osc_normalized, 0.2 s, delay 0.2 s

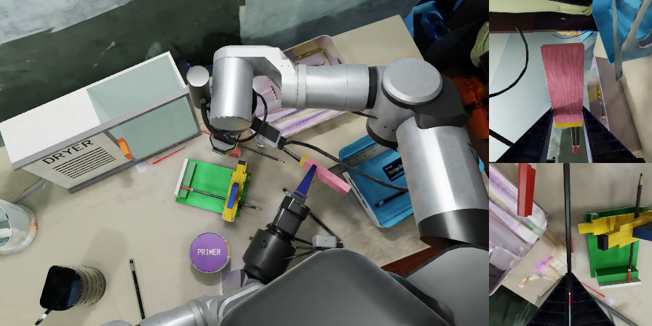R 426 -128 111, -1 -1 -100, -59 81 0, 5. L 258 -233 157, 44 -90 0, 0 0 -100, 40. Camera 172 -11 982, 21 -13 -97, -53 -85 0

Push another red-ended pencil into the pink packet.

[0.039, -0.063, 0.119, -0.004, 0.004, -0.135, 1.00, 0.000, 0.000, 0.000, 0.000, 0.000, 0.000, 1.00]
